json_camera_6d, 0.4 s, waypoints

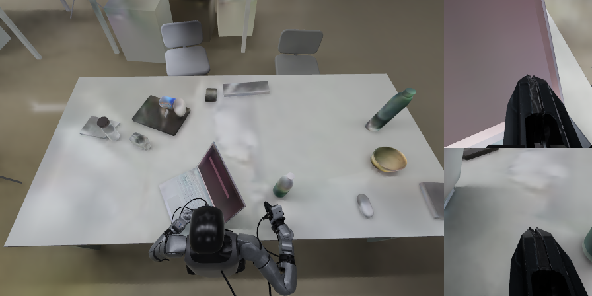R 217 275 1049, -36 -62 69, 93 -30 22, 0. L -6 350 1074, 97 8 22, 3 90 -44, 0. Camera 1189, 1 -50 -87
{"right": {"position": [0.217, 0.275, 1.049], "rotation": [-0.066, -0.724, -0.686, 0.929, -0.296, 0.223], "gripper": 0.000}, "left": {"position": [-0.006, 0.350, 1.074], "rotation": [0.230, -0.433, -0.872, 0.025, 0.898, -0.439], "gripper": 0.000}}

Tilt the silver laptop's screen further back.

{"right": {"position": [0.217, 0.276, 1.049], "rotation": [-0.066, -0.725, -0.686, 0.929, -0.296, 0.223], "gripper": 0.000}, "left": {"position": [0.020, 0.335, 1.080], "rotation": [0.236, -0.445, -0.864, 0.055, 0.894, -0.445], "gripper": 0.000}}
